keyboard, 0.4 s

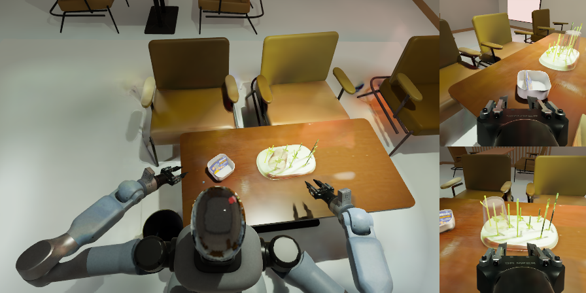R 435 1058 528, -23 55 80, 96 2 27, 40. L -159 1088 600, 62 49 61, 70 0 -72, 40. Camera 1234, 1 83 56, 100 -1 0

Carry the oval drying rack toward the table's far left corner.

R> a2 r3 w6 e1 x2 L> d22 f2 w11 e1 x1
